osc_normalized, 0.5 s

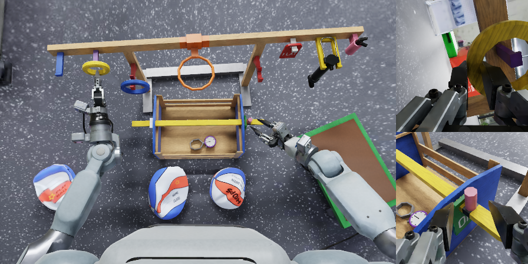R 429 -228 207, 60 62 -50, 72 -70 -1, 41. L 572 348 355, 99 12 5, -2 -25 97, 15. Camera 155 -8 1213, 24 1 -97, 0 -100 -1

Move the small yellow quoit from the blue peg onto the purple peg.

[0.000, 0.000, 0.000, 0.000, 0.000, 0.000, 0.22, 0.125, 0.002, -0.009, 0.000, 0.000, 0.000, 1.00]
